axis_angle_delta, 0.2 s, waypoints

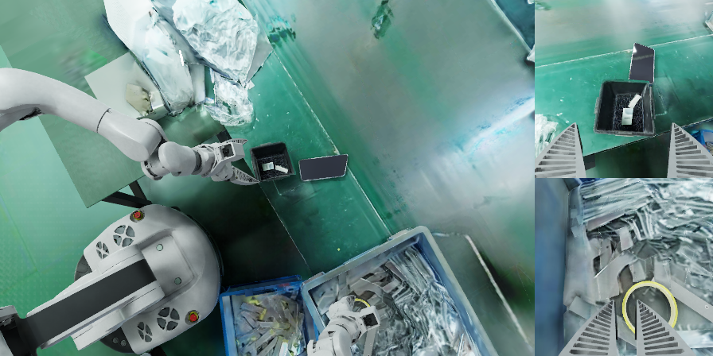R 696 -430 58, 40 -7 -91, -15 -99 1, 27. L 641 103 135, 54 -14 -83, -26 -97 0, 119. Camera 570 -110 1247, 8 13 -99, 86 -51 1

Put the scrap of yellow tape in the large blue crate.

right position: -0.5 0.3 4.9; rotation: 0.92 -0.35 -0.14 0.6; gripper: 2.8
left position: 0.0 0.0 0.0; gripper: 12.0
